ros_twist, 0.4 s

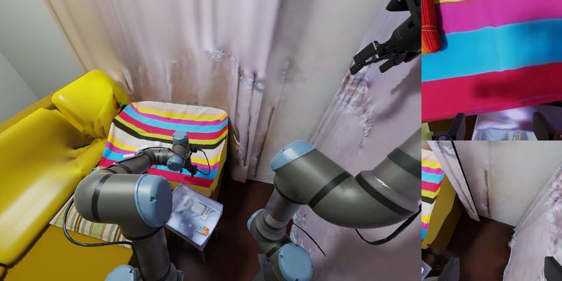R 365 -525 729, 48 -1 -87, -2 -100 0, 88. L 523 91 76, 0 0 -100, -47 -88 0, 73. Camera -111 -17 977, 70 -5 -71, -10 -99 -3

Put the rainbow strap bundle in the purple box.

right_twist: {linear: {x: 0.000, y: 0.000, z: 0.000}, angular: {x: 0.00, y: 0.00, z: 0.00}}
right_gripper: {position: 0.088}
left_twist: {linear: {x: 0.271, y: 0.081, z: -0.015}, angular: {x: 0.00, y: -0.01, z: 0.23}}
left_gripper: {position: 0.073}
